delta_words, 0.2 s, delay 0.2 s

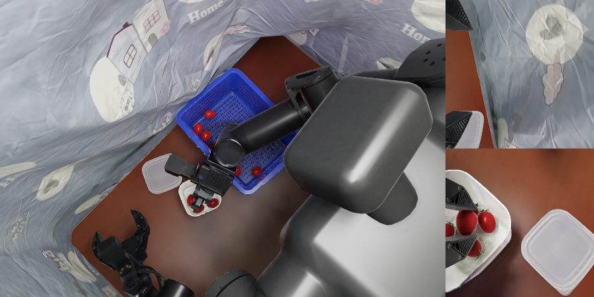R -73 1219 113, -21 96 -17, 38 24 89, 34. L -298 1099 47, -44 58 69, 84 -1 54, 103. Camera 1273, 0 98 22, 100 0 0

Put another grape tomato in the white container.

R left 1 down 4 away 2 tipaway 1 ccw 1 open 15
